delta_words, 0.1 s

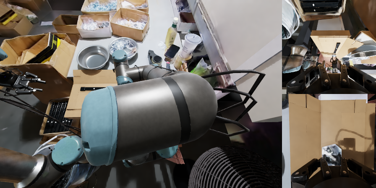R -96 731 414, 0 100 0, 2 0 -100, 49. L -577 594 329, 89 45 2, -2 0 100, 50. Camera 754, 2 90 43, 100 -3 0

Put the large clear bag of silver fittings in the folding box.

R down 6 tipaway 0 close 39 L right 0 close 1
